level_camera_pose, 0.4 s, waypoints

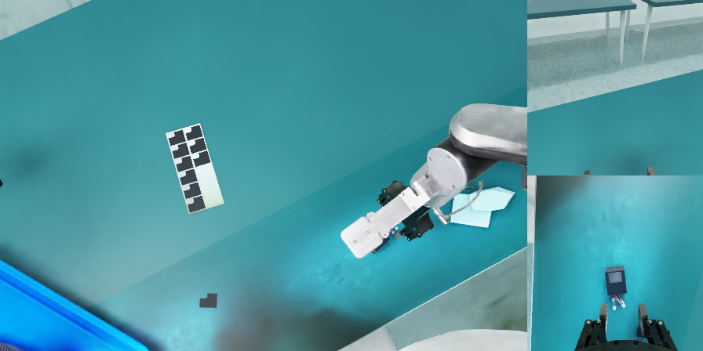R 204 921 192, -16 98 -11, -58 0 81, 37. L -425 820 229, -13 57 81, 98 -2 17, 69. Camera 976, 0 96 28, 100 0 0
R551730298484598489442500581037 L394705307487557581598498517069

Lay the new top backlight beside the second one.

R546731292484598488438500579038
